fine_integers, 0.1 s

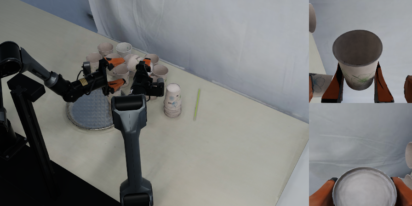R 464 -37 205, 95 31 0, 0 0 -100, 55. L 390 35 208, 90 -44 -1, 1 0 100, 96. Camera -496 -666 1215, 59 36 -72, 53 -85 0
46415,-3682,20539,-13401,9723,-9738,5529,38986,3495,20762,14002,8739,8588,9563

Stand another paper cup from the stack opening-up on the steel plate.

46436,-3709,20542,-13437,9705,-9747,4847,40333,2911,20807,13966,8714,8586,9581
